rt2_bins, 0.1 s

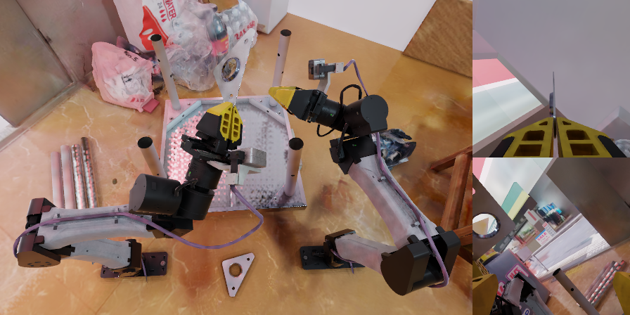R 260 -102 485, 25 93 27, 75 -2 -66, 94. L 149 5 565, 73 -38 56, 18 -69 -70, 2. Camera -145 4 900, 51 -2 -86, -4 -100 0

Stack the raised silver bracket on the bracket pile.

0 118 129 139 137 127 130 1 121 121 135 121 124 121 255
